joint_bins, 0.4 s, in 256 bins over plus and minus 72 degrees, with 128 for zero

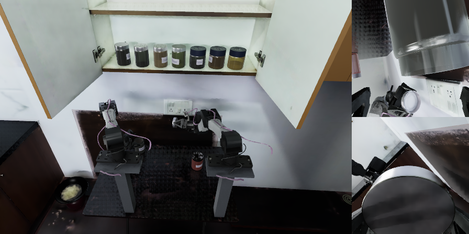R joints 12 198 134 52 -65 30, 530 10 236, 21 97 -9, 72 -22 -66, 77. L joints 24 184 106 -3 59 -89, 442 297 136, 42 -75 -50, 90 39 18, 89. Camera -650 -41 1141, 81 4 -58, 5 -100 0

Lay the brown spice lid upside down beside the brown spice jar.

128 128 128 128 128 128 102 108 115 121 142 137 133 255
